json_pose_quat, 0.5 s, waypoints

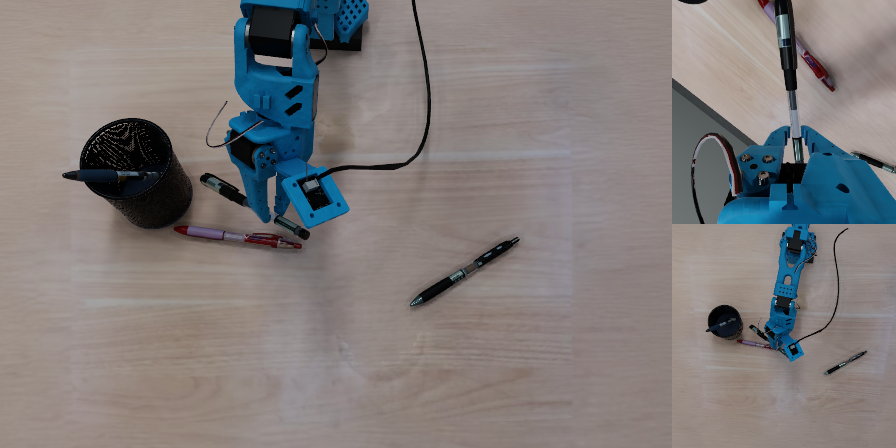R 295 -32 106, 57 -5 -82, -56 71 -43, 9. Camera 466 47 538, -36 -3 -93, -6 100 0
{"arm": {"position": [0.295, -0.032, 0.106], "rotation": [0.269, -0.356, 0.884, -0.136], "gripper": 0.009}}

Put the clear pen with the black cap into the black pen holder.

{"arm": {"position": [0.273, -0.112, 0.206], "rotation": [0.437, -0.023, 0.886, -0.156], "gripper": 0.000}}
